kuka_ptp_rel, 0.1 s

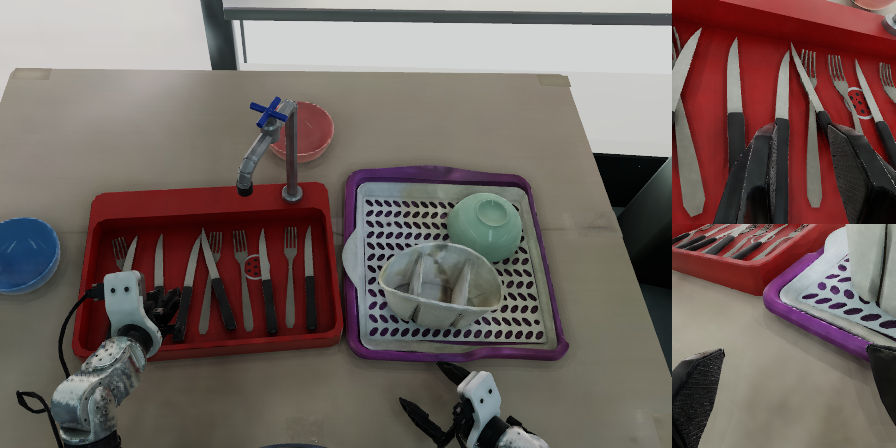R joints 11 -33 -14 -11 29 16 54, 249 -180 52, 68 67 -29, 65 -74 -17, 82. L joints -30 29 21 -12 -53 72 14, 378 199 96, 85 -17 -49, -2 -95 30, 28. Camera 12 2 885, 52 -6 -85, -3 -100 6

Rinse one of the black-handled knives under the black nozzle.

L: PTP_REL {A1 -1.60, A2 0.32, A3 -1.05, A4 2.13, A5 0.87, A6 0.57, A7 0.50}
L: GRIP(27.8)
